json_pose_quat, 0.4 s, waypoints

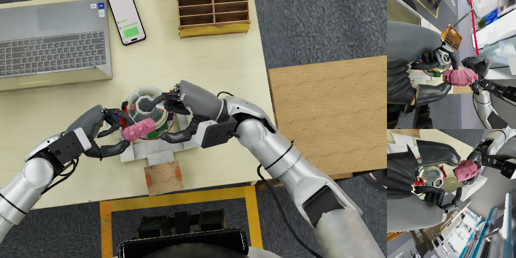R 347 2 347, -28 96 -8, 92 29 25, 50, tips 72 81 129, 70 131 145, 46 91 76, 21 106 83, 1 113 79. L 328 69 328, -36 -92 -13, -93 36 -3, 25, tips 59 -111 96, 57 -141 125, 32 -104 59, 13 -114 66, -8 -116 61. Camera 140 -43 1233, 20 -2 -98, -12 -99 0
{"right": {"position": [0.347, 0.002, 0.347], "rotation": [0.486, -0.361, -0.640, -0.473], "gripper": 0.050, "thumb": [0.072, 0.081, 0.129], "index": [0.070, 0.131, 0.145], "middle": [0.046, 0.091, 0.076], "ring": [0.021, 0.106, 0.083], "little": [0.001, 0.113, 0.079]}, "left": {"position": [0.328, 0.069, 0.328], "rotation": [0.539, 0.415, -0.626, 0.381], "gripper": 0.025, "thumb": [0.059, -0.111, 0.096], "index": [0.057, -0.141, 0.125], "middle": [0.032, -0.104, 0.059], "ring": [0.013, -0.114, 0.066], "little": [-0.008, -0.116, 0.061]}}

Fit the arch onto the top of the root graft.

{"right": {"position": [0.339, 0.025, 0.348], "rotation": [0.479, -0.367, -0.635, -0.483], "gripper": 0.054}, "left": {"position": [0.328, 0.070, 0.328], "rotation": [0.538, 0.415, -0.627, 0.381], "gripper": 0.000}}
